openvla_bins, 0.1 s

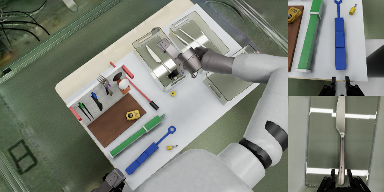R 134 -99 1275, -16 12 98, 77 -61 21, 24. L -93 324 1114, 48 -21 85, 68 70 -22, 20. Camera 1206, 0 -31 -95

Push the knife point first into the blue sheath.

128 128 130 128 128 128 90 128 128 128 128 128 128 73
